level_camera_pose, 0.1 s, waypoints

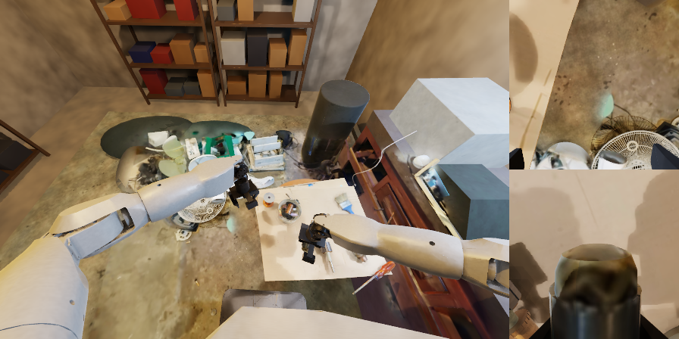R 236 824 199, 2 100 0, -94 2 35, 43. L -38 744 345, 11 97 -22, -89 0 -45, 74. Base. Camera 907, 0 82 58, 100 0 0
R559706300502600500406502535043 L490686336511597478411500455074 B500500500

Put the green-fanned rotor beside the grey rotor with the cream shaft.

R557710297502600500406502535000 L490686336512597479411501455076
